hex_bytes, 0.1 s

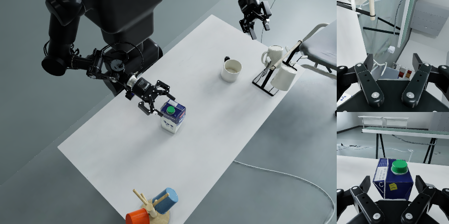R 4 855 459, 81 24 -53, -55 -2 -84, 87. L 372 716 723, 32 36 -88, 36 -90 -23, 71. Camera 998, 0 89 46, 100 0 0

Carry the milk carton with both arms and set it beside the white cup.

7EE80479684481B7A80007737B182384B7D87C43F2
